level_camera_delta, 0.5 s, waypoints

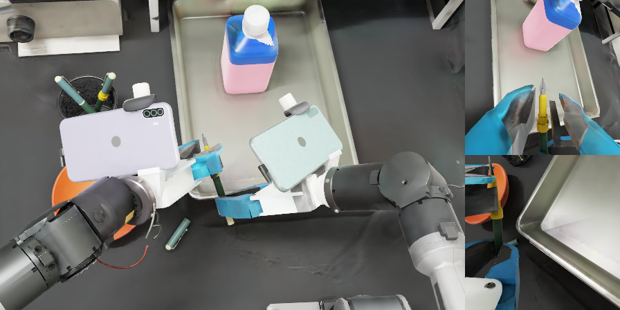R 64 762 214, -62 76 18, 70 44 56, 9. L 30 721 277, 44 65 62, 84 -54 -3, 6. Camera 866, 9 93 36, 100 -9 0

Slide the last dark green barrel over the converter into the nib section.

R499496508502502501491 L511513482495501499494
